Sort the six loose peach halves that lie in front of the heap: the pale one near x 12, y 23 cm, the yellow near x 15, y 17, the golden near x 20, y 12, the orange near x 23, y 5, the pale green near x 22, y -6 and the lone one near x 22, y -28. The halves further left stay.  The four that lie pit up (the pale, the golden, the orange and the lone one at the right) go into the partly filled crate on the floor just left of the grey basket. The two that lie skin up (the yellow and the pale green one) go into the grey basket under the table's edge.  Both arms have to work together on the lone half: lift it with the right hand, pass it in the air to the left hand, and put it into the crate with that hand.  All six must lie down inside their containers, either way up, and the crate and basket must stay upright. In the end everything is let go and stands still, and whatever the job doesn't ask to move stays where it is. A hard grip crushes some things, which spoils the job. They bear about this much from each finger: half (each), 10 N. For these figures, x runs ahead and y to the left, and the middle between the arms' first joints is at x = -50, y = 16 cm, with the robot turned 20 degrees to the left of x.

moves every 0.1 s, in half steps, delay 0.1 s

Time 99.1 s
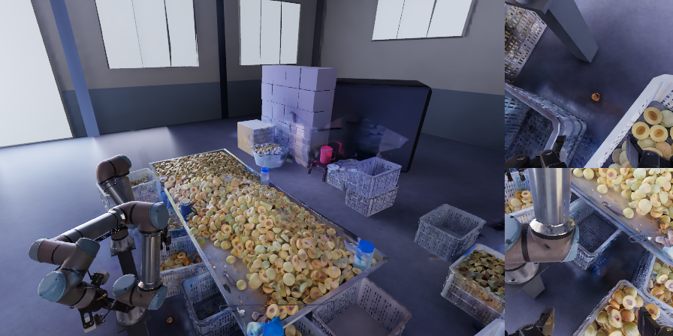C524 R376724421530587539593483468087 L350803588510589455420534549066

L432444475482512500500
L456466485488508501500
L473480491493504501500
L487490496
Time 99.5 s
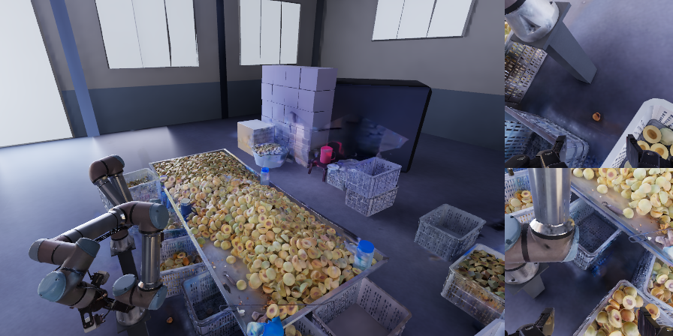C524 R376724421530587539593483468087 L342796585507585448422537551066

L493496496
L496498498
hold
hold
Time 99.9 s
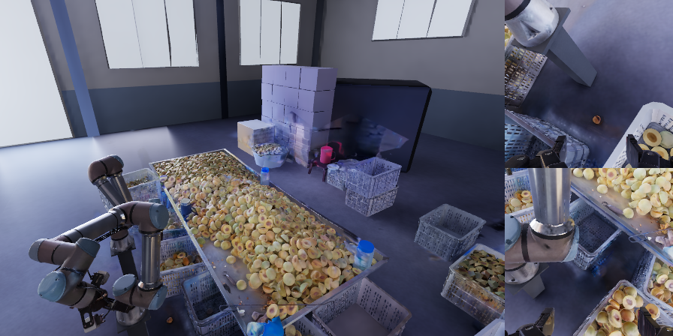C524 R376724421530587539593483468087 L341796584507585447422538551066

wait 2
L506500501
L521496497503500499500
L547490495506498501500
L580484488510498498500
L613478485515496501500
L646476481518494500500
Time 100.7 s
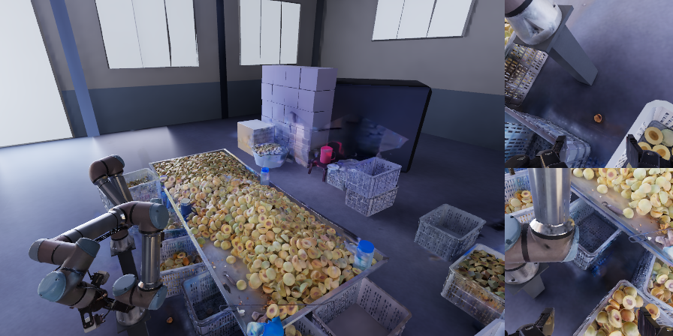C524 R376724421530587539593483468087 L347795583507586450422536551066

L675474476522494500500
L702476476527492500500
L724480473530492499500
L741488475531492500500
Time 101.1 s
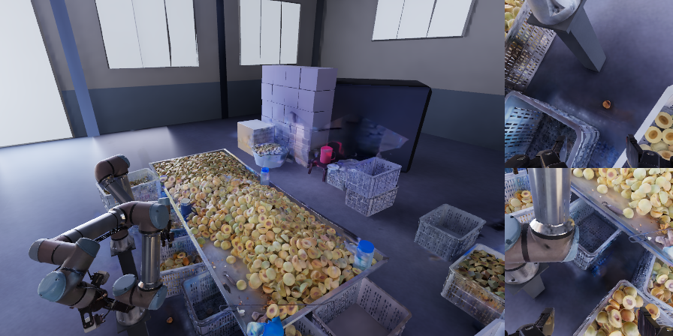C524 R376724421530587539593483468087 L369791580508591458421531552066

L754496475533492501500
L763506480536492500500
L702510485527494500500
L704518490529496501500
